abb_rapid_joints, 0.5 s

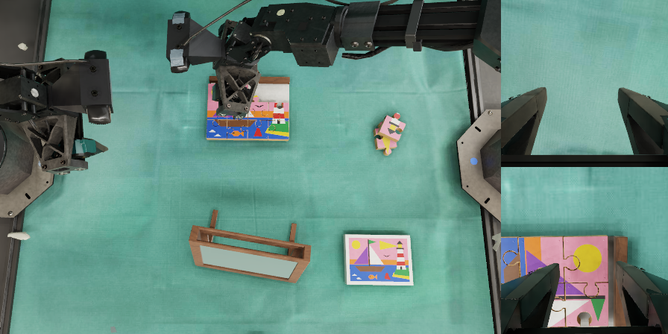R joints -17 31 -4 10 41 -23, 137 70 42, 1 40 -92, 100 0 1, 40. L joints 10 -34 57 -1 51 0, 31 247 113, 4 -29 -96, -99 -15 1, 51. Camera -133 8 664, 19 1 -98, 1 -100 0
T_ROB_R: MoveAbsJ [-17.2,31.4,-4.2,10.0,40.6,-23.4], vmax, fine, tool0;
T_ROB_R: g_MoveTo 40.0;
T_ROB_L: MoveAbsJ [9.7,-34.3,56.5,-0.7,50.9,0.3], vmax, fine, tool0;
T_ROB_L: g_MoveTo 51.3;

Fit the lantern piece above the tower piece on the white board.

T_ROB_R: MoveAbsJ [-20.0,20.2,10.9,16.9,41.4,-44.4], vmax, fine, tool0;
T_ROB_R: g_MoveTo 52.1;
